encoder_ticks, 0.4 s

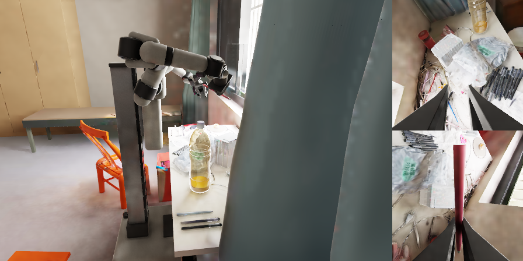R joints -64 110 -56 -122 25 -55 -57, 297 -215 408, 14 68 -72, 61 51 60, 8. L joints -39 111 -57 -128 41 -45 -52, 294 184 311, 8 -89 -45, -94 8 -33, 24. Camera 46 -1248 614, 13 93 -34, 99 -14 0
1316,3302,1412,663,2337,1423,1396,8,1604,3314,1400,596,2516,1535,1457,24

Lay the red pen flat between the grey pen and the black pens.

1224,3398,1400,704,1933,1326,1528,0,1599,3456,1342,601,2352,1582,1494,24
